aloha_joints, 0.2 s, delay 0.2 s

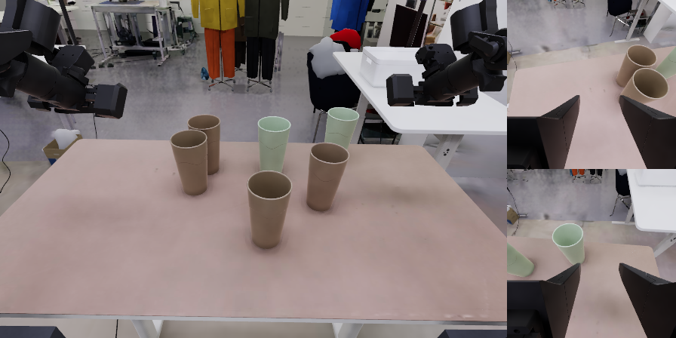R joints 6 92 85 -34 -2 1, 458 -359 256, 75 10 -65, 11 -99 -3, 47. L joints -13 80 74 -37 2 -1, 390 316 253, 71 -20 -67, -23 -97 3, 48. Camera -156 7 509, 80 -1 -60, 0 -100 2
[-0.224, 1.397, 1.297, -0.640, 0.031, -0.014, 0.56, 0.102, 1.599, 1.475, -0.586, -0.026, 0.014, 0.54]

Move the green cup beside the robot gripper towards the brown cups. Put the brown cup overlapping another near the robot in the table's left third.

[-0.366, 1.637, 1.440, -0.604, 0.048, -0.024, 0.37, 0.147, 2.007, 1.874, -0.639, -0.056, 0.028, 0.36]
